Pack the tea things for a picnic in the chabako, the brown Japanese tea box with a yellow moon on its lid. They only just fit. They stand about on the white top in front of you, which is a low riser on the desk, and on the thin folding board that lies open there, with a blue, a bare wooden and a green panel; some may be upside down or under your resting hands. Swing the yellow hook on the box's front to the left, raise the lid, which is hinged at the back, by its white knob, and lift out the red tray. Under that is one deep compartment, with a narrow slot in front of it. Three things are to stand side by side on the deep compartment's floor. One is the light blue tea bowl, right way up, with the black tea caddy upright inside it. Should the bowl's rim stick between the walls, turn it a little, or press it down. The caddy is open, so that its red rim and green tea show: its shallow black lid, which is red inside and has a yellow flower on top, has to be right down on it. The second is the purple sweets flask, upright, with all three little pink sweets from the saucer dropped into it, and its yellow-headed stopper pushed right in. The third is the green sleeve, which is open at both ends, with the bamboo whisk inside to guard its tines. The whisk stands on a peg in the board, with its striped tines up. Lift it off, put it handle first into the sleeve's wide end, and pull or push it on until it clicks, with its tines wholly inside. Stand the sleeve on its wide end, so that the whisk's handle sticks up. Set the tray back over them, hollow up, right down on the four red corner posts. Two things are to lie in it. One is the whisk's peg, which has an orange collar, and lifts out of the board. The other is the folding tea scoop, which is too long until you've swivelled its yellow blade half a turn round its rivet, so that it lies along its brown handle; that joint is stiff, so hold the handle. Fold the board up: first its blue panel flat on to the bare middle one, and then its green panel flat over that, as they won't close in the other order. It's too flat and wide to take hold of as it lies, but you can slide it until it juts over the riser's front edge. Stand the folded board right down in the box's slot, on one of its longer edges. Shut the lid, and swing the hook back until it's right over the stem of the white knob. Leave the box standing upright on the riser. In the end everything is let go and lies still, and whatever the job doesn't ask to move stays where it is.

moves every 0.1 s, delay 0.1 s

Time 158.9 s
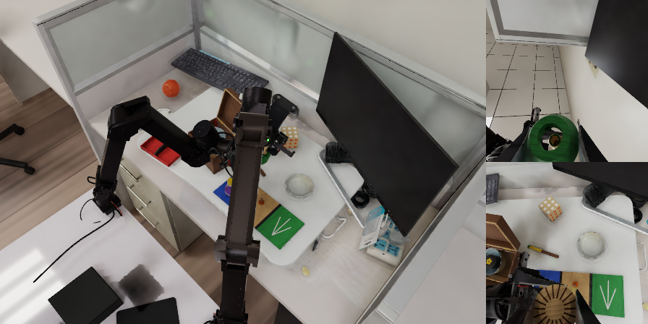C553 R519687414531577556576516436033 L515705412579468447560518578041

R493509501503499500490
R495506502503500500490
R497505502
R498502501
R498502500
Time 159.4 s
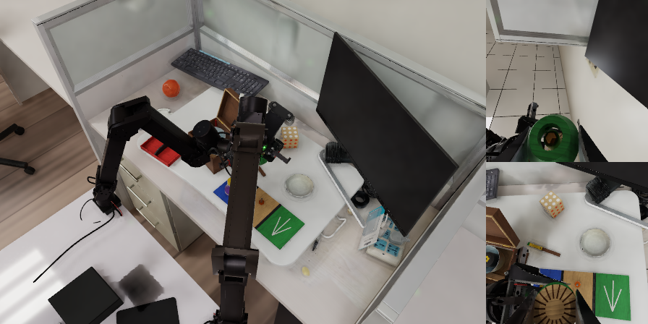C553 R517693414530576557576516437033 L515705412579468447560518578041

R497503499
R497503500
R497503500
R497505499
R498503499
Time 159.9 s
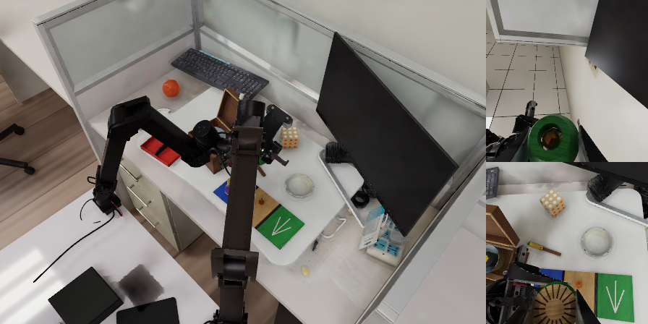C553 R516696414530576557576517437033 L515705412579469447560518578041

hold
R500498499
R500498499501500500529
R500498499501500500529
R500498499500500500520
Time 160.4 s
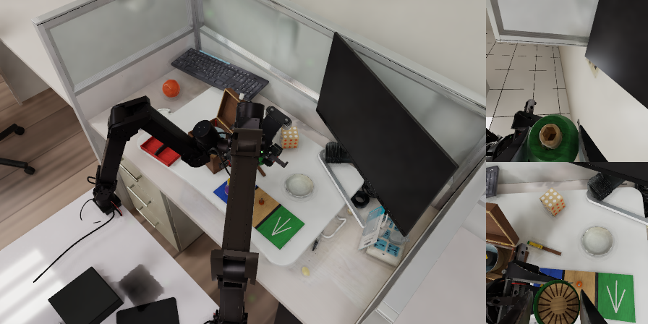C553 R516696414530576558576517437049 L515705412579469447560518578041

hold
hold
R500502500
hold
hold
hold
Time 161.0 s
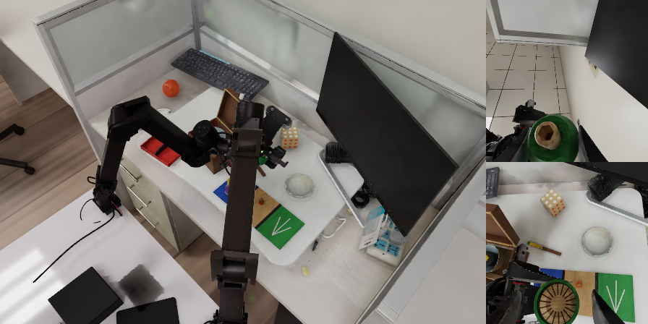C553 R516696414530576558576517437061 L515705412579469447560518578041

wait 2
R496504497
R492508493500499500500
R493505495
R497503500
R500506502
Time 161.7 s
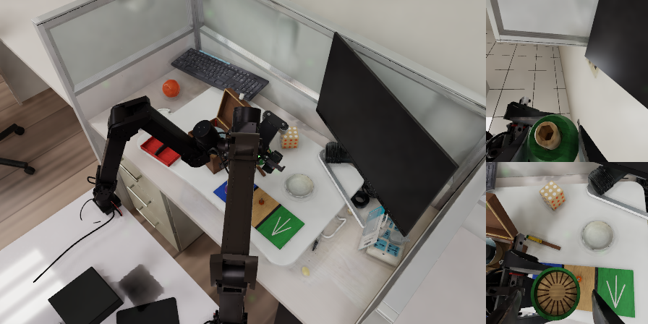C553 R514699412530577557577517438061 L515705412579469447560518578041

R499507502
R499505502
R500502502
R501501503
R501501503
